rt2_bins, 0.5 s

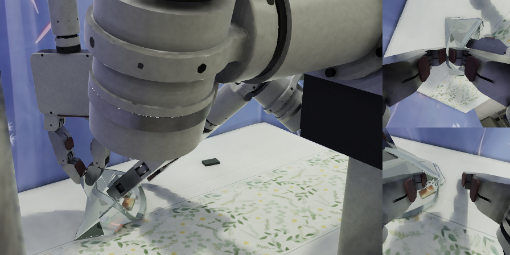R 583 125 28, 68 20 -71, 29 -96 1, 101. L 573 242 77, -3 -3 -100, -79 -62 4, 18. Camera -342 628 582, 75 -55 -37, -59 -81 0

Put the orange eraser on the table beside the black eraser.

0 132 115 127 128 129 116 0 128 128 128 128 128 128 209
